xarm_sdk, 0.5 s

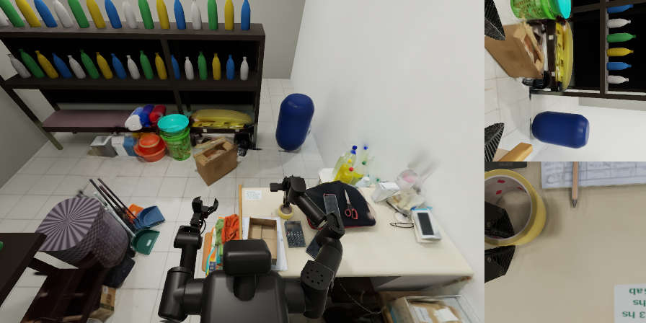R 560 -290 38, -1 2 -100, 100 -3 -1, 10. L 594 209 94, 95 -16 -26, -17 -99 1, 95. Camera -128 19 1186, 69 -2 -73, -1 -100 1
right.set_servo_cartesian([560.5, -289.6, 37.7, -179.6, -1.0, 88.1])
right.set_gripper_position(89)
left.set_servo_cartesian([593.5, 209.3, 94.3, 176.8, -74.7, -6.4])
left.set_gripper_position(850)

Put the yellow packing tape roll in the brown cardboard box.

right.set_servo_cartesian([557.0, -287.2, 86.3, -179.7, -0.7, 88.9])
right.set_gripper_position(0)
